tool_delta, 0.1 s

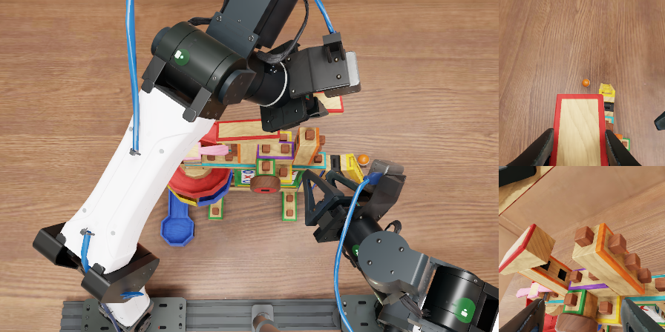R 117 601 175, -43 32 84, 78 60 16, 49. L 104 526 264, 69 71 12, 10 8 -99, 31. Camera 910, 2 95 31, 100 -2 0

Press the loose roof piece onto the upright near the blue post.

R500500500500500500499 L501517523486501502469
